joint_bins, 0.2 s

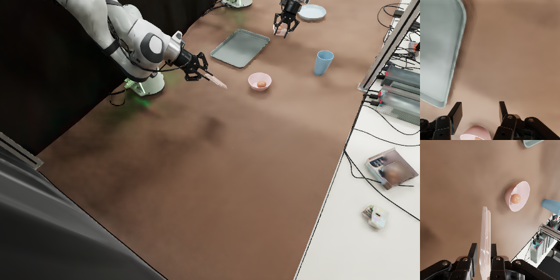R joints -135 35 105 -159 -147 195 -38, 367 -489 205, 57 41 -71, 25 74 63, 20. L joints -46 25 9 -115 -55 141 -106, 473 80 118, -10 -51 -86, 91 30 -28, 53. Camera 853 -1124 863, -36 44 -82, 83 55 -8

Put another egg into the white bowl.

128 128 128 128 128 128 128 1 131 123 132 122 134 121 124 155
